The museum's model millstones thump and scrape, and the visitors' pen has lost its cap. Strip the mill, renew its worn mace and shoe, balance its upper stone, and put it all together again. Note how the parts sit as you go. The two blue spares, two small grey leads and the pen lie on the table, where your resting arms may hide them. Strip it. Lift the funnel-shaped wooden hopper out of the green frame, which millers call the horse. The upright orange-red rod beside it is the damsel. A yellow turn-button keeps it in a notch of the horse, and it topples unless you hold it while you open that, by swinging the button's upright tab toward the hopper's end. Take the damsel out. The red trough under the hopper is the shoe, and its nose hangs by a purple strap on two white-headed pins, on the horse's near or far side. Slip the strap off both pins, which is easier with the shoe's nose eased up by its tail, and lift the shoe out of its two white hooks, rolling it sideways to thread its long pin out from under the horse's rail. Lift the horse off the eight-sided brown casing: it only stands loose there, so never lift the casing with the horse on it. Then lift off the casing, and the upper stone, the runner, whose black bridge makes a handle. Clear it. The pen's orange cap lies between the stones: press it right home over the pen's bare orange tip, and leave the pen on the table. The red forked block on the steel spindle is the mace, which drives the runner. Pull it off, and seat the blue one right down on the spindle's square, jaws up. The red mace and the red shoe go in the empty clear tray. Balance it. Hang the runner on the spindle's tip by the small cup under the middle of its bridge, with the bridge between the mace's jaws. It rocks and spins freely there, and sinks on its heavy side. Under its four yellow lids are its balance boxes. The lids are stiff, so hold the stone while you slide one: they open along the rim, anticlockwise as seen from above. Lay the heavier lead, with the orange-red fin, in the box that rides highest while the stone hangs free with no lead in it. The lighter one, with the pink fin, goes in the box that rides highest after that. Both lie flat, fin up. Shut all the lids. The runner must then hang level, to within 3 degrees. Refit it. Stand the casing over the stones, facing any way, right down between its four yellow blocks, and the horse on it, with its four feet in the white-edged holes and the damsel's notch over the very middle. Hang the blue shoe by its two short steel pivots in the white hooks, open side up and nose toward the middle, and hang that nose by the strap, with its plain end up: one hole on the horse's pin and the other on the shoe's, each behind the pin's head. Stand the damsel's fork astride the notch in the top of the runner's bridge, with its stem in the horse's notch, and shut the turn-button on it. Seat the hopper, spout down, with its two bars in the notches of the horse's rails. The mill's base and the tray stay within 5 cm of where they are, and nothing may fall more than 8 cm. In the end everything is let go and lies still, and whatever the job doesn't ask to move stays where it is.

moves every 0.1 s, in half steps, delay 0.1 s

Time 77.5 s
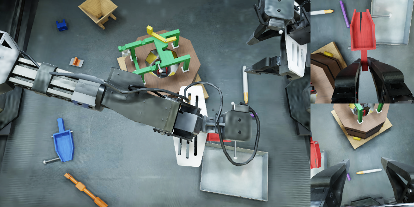C571 R549632322443580515520496598061 L524657281539591513495516401011

R497504502 L546526460485508496490
R497504502 L553536457483508497490
R497504502 L538520470488506496490
R497504502 L538520470488506496490
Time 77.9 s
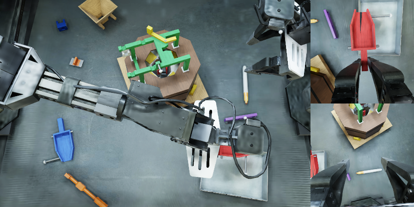C571 R549632322443580515520496598061 L531664273541591504490509401011

R497504502 L544524466487508494490
L549534462485508496490
L536518474488506496490
L519522485493502497490
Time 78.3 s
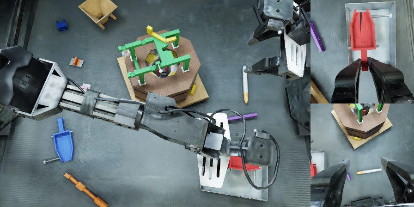C571 R549633322443581515520496598061 L538672267542591496486502401011

L509522496
L509524499
L503526501497500499490
L500522500
